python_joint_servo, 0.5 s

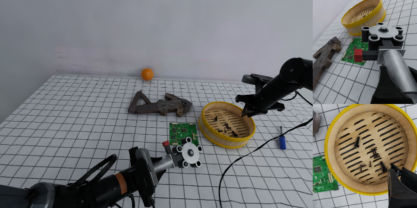R joints -6 98 -80 6 59 6, 395 -321 140, 26 0 -97, -22 -98 -5, 11. L joints -56 90 -20 -6 -43 32, 209 4 91, 55 -73 -41, -82 -36 -45, 29. Camera 23 30 512, 74 -2 -68, 1 -100 4
right.servo_j([-0.101, 1.706, -1.404, 0.113, 1.029, 0.112])
right.gripper.move(0.011)
left.servo_j([-0.979, 1.570, -0.341, -0.097, -0.756, 0.564])
left.gripper.move(0.029)

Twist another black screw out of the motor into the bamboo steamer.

right.servo_j([-0.123, 1.832, -1.300, 0.109, 0.814, 0.218])
right.gripper.move(0.000)
left.gripper.move(0.000)
